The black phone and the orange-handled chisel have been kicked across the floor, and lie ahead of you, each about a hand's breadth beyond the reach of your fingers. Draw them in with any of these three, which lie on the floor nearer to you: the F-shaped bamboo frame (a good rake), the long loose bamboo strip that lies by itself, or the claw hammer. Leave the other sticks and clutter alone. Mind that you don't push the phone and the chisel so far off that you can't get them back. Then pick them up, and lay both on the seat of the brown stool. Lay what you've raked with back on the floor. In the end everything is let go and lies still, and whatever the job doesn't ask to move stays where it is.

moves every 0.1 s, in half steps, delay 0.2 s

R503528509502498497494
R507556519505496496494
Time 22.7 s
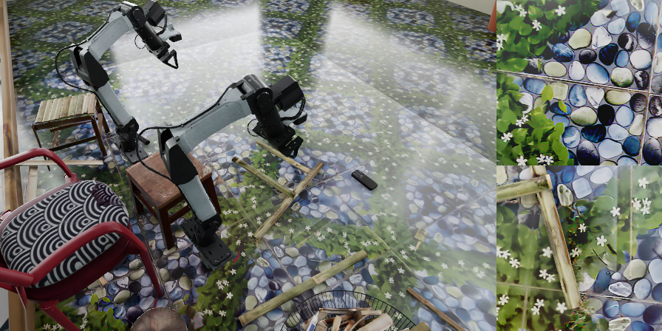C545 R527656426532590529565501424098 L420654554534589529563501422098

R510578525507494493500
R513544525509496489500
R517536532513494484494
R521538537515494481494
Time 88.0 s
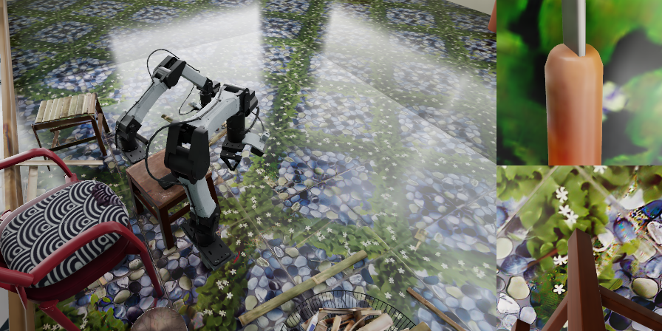C545 R491685441500600501477501403094 L445765593502600499563500578051

L502500497
hold
hold
hold
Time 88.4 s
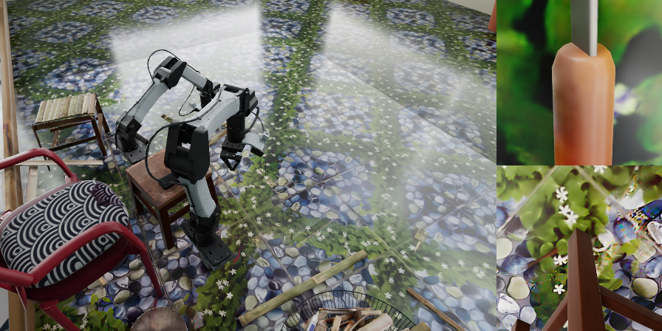C545 R491685441500600501477501403094 L445766592501600498563500578051

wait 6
L502498501502498501460
L502498501502498501460
L502498501502498501470
L499498502500500500482
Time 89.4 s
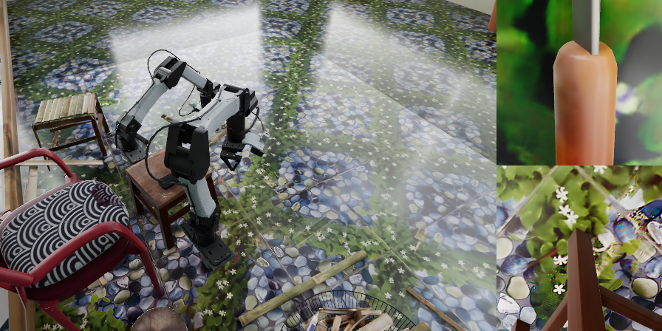C545 R491685441500600501477501403094 L446766592501600498563500578025

L499498502500500500482
L499498502500500500482
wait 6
L499468502
L499438502
L499412497502504501490
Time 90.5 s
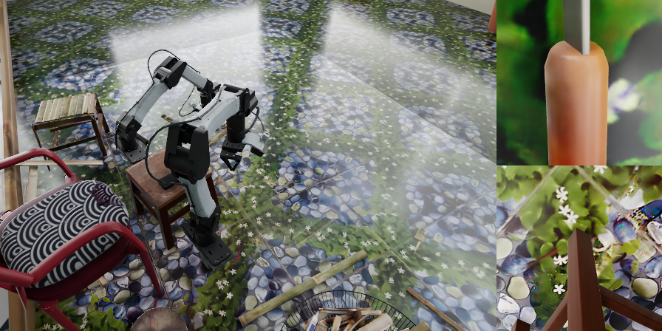C545 R491685441500600501477501403094 L446766592501600498563500578018

L504388500504506498490
L504388493505520496490
L501404479504532498490
L494430461502544501490
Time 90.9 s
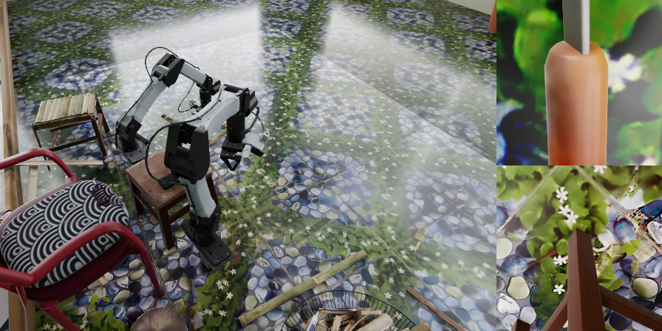C545 R491685441500600501477501403094 L445760591500600497563503578018

L493444448502554501490
L496446447502558501490
L501440455504560498490
L506434466506562494490
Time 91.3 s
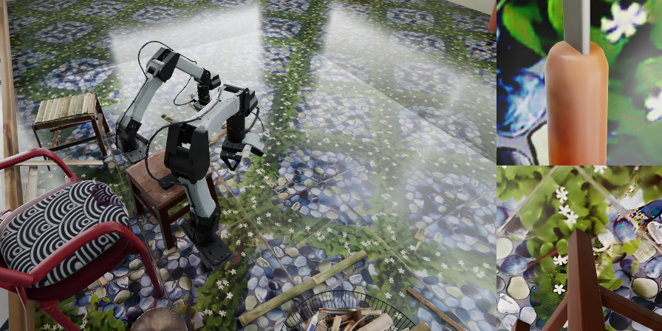C545 R491685441500600501477501403094 L443749584499600496577503564018

L504434464506562494490
L501438462506562494490
L501440458505562496490
L499442457505562496490
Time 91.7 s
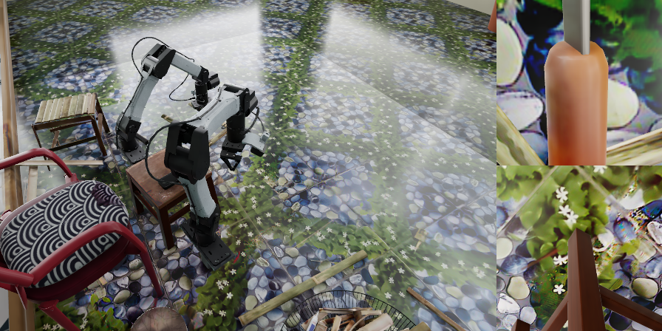C545 R491685441500600501477501403094 L442742577499600496591503541018

L501442458505562496490
L499444457505562496490
L498444456503562495490
L496444455503562495490
